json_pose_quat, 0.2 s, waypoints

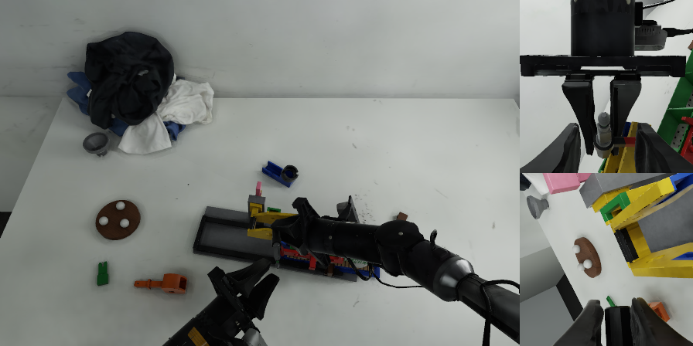R 319 -17 161, 39 73 -55, -45 -37 -81, 14. L 221 12 193, 70 -71 -4, -43 -38 -82, 30. Camera 18 25 774, 57 0 -82, 0 -100 0
{"right": {"position": [0.319, -0.017, 0.161], "rotation": [0.468, -0.826, 0.309, -0.064], "gripper": 0.014}, "left": {"position": [0.221, 0.012, 0.193], "rotation": [0.059, -0.463, 0.555, -0.689], "gripper": 0.030}}

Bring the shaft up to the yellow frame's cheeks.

{"right": {"rotation": [0.468, -0.825, 0.309, -0.064], "gripper": 0.000}, "left": {"position": [0.234, 0.004, 0.191], "rotation": [0.058, -0.455, 0.553, -0.695]}}
